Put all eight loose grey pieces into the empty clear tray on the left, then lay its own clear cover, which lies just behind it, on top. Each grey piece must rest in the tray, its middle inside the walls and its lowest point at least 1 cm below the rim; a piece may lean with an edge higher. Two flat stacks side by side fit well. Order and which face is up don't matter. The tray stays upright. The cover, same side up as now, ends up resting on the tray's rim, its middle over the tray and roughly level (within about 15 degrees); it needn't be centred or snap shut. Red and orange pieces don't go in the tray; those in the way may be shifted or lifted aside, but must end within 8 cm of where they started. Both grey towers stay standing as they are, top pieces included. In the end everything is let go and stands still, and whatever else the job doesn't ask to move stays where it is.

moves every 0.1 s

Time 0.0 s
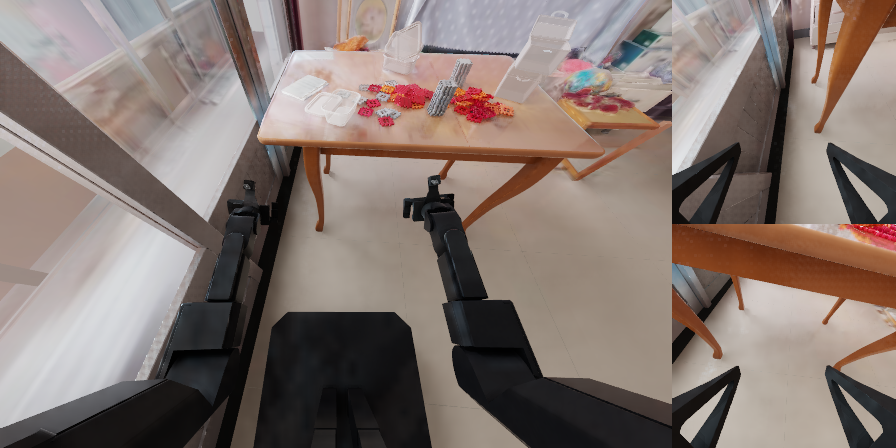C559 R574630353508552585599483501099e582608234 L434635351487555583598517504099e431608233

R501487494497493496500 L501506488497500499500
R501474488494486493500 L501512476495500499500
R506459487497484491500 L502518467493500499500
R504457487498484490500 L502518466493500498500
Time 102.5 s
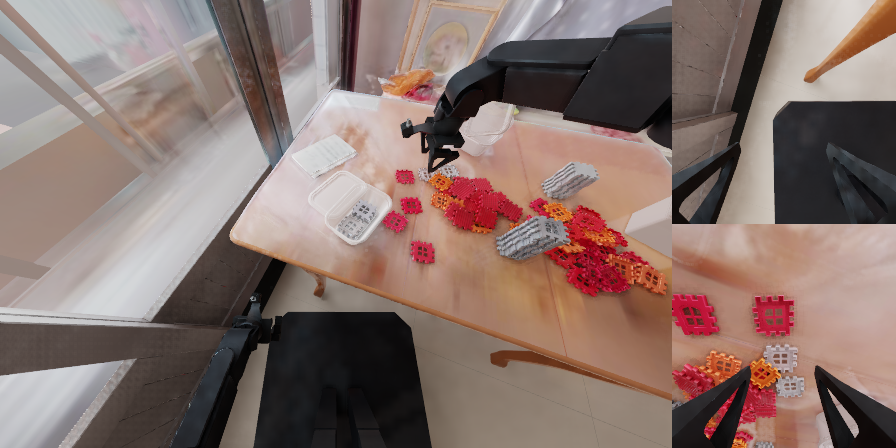C560 R565593354500600501501499600074e603513300 L439681259500595530600500498099e431594179

R501514496
R501516495
R501515495
R501513497
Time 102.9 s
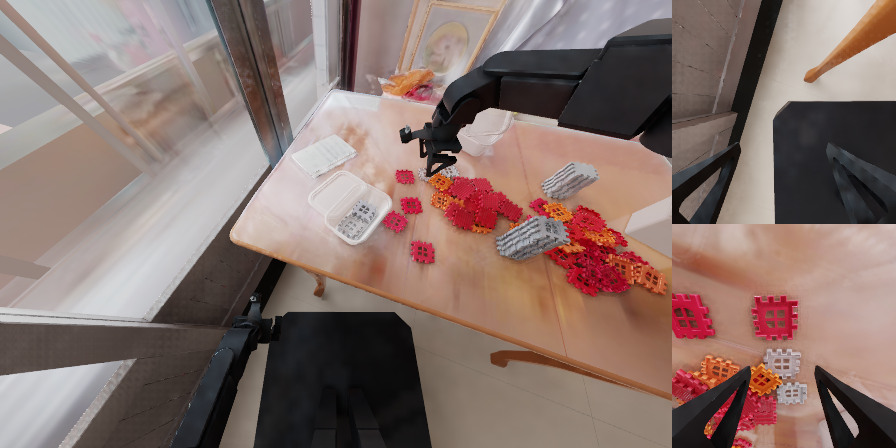C560 R565596354499600500501500600074e603514300 L439681259500595530600500498099e431594179

R501513498
R501514498499501499500
R501512498
R500508497
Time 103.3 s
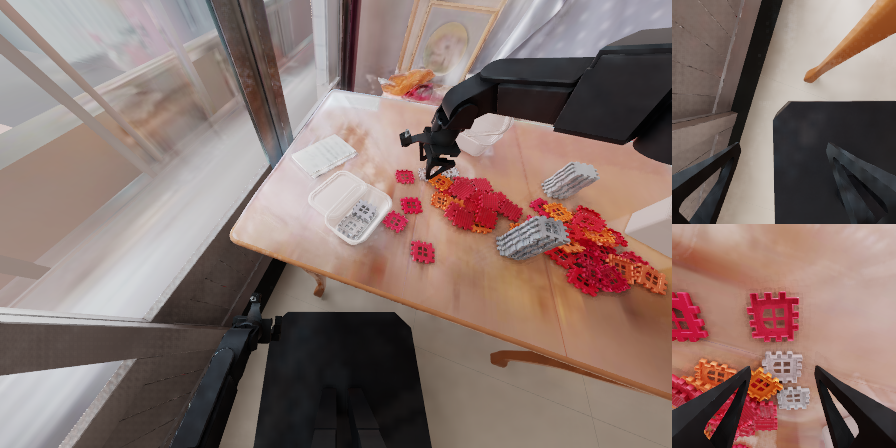C560 R566599354499600500502500600074e603516300 L439681259500595530600500498099e431594179

R499506498
R499505498
R499505498
R498506498
R499505498
R498503499
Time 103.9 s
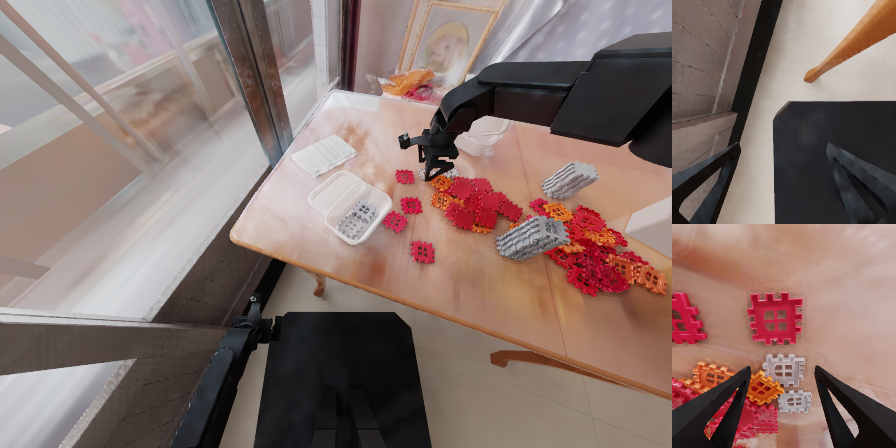C560 R566600353500600500502500600074e603517300 L439681259500595530600500498099e431594179

hold
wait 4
R500503499
R500506499500499499500
R499507499
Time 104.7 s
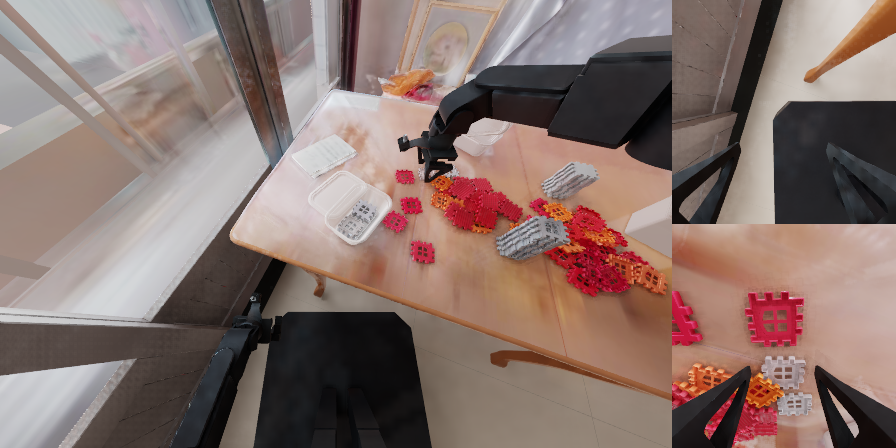C560 R566602353501600500501500600074e602518300 L439681259500595530600500498099e431594179

R498507500
R499507500
R500504500
R500502500
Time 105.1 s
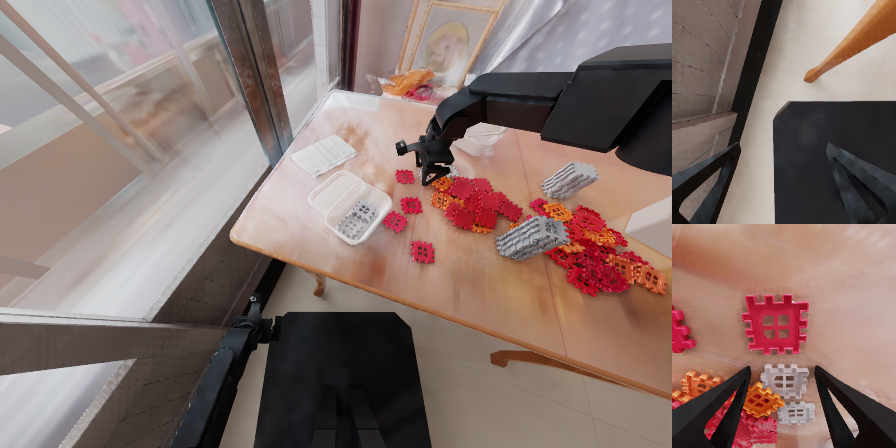C560 R566605353501600499501500600074e601519301 L439681259500595530600500498099e431594179

R500502501
R499501500
R499501500
hold
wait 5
